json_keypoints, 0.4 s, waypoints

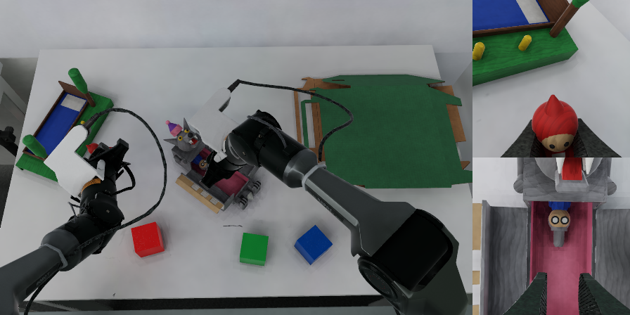R 339 39 100, 23 30 -93, 80 -61 0, 22. L 356 272 106, 80 24 -55, 54 -69 48, 22. Camera 4 -3 850, 42 1 -91, 0 -100 -1
{"right": {"points": [311.8, 3.2, 210.7, 322.4, 52.0, 99.5, 356.1, 26.3, 99.5]}, "left": {"points": [260.1, 243.1, 172.4, 367.4, 257.8, 116.5, 344.7, 286.9, 96.4]}}

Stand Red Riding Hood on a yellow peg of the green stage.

{"right": {"points": [311.8, 3.3, 210.7, 322.4, 51.9, 99.4, 355.9, 26.6, 99.5]}, "left": {"points": [289.7, 262.9, 182.0, 387.0, 314.9, 133.8, 374.7, 329.9, 129.1]}}
